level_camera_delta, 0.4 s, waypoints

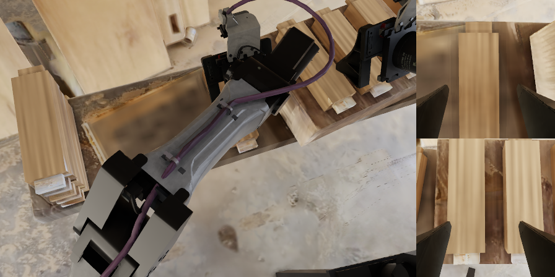R 320 466 363, -36 59 73, 89 -2 45, 83. L 102 577 365, -22 65 73, 94 -7 35, 83. Camera 660, 8 92 38, 100 -9 0

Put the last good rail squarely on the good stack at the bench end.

R500500500500500500501 L498555493493499508501
